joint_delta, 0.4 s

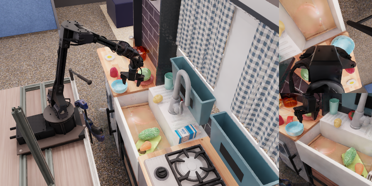R joints 17 19 20 13 51 125, 304 123 59, -5 17 -98, -89 44 12, 48. Camera 55 -650 742, 25 69 -68, 94 -34 0

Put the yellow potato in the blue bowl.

R326508487577391567502
